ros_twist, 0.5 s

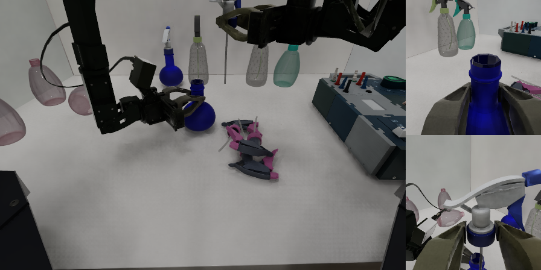R 294 -51 253, 64 77 -1, 77 -64 -1, 32. L 338 10 81, 56 -83 -5, -83 -56 1, 27. Camera -116 -8 310, 80 1 -60, 1 -100 -1

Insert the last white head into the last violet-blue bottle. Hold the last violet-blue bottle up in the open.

right_twist: {linear: {x: 0.032, y: 0.038, z: 0.004}, angular: {x: 0.00, y: 0.00, z: 0.00}}
right_gripper: {position: 0.000}
left_twist: {linear: {x: 0.000, y: 0.000, z: 0.000}, angular: {x: 0.00, y: 0.00, z: 0.00}}
left_gripper: {position: 0.000}
